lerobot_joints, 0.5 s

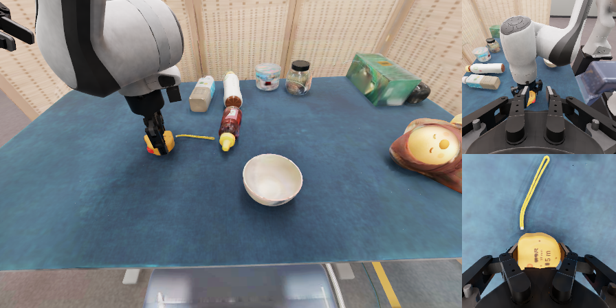R joints 30 44 17 -99 -18 138 80, 460 223 27, -2 -2 -100, -93 -37 2, 64. L joints -3 1 43 -127 -42 88 94, 404 368 294, 5 -82 -57, -100 -8 2, 30. Camera 105 -5 357, 69 8 -72, 9 -100 -3
{"right_j1.pos": 30.1, "right_j2.pos": 43.7, "right_j3.pos": 17.4, "right_j4.pos": -98.6, "right_j5.pos": -18.2, "right_j6.pos": 138.1, "right_j7.pos": 80.1, "right_grip.pos": 75, "left_j1.pos": -2.6, "left_j2.pos": 0.9, "left_j3.pos": 43.1, "left_j4.pos": -126.9, "left_j5.pos": -41.7, "left_j6.pos": 87.6, "left_j7.pos": 94.5, "left_grip.pos": 35}

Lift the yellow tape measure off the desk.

{"right_j1.pos": 17.5, "right_j2.pos": 32.8, "right_j3.pos": 28.1, "right_j4.pos": -111.3, "right_j5.pos": -4.3, "right_j6.pos": 146.4, "right_j7.pos": 74.4, "right_grip.pos": 28, "left_j1.pos": -2.7, "left_j2.pos": 0.9, "left_j3.pos": 43.1, "left_j4.pos": -126.9, "left_j5.pos": -41.7, "left_j6.pos": 87.6, "left_j7.pos": 94.5, "left_grip.pos": 35}
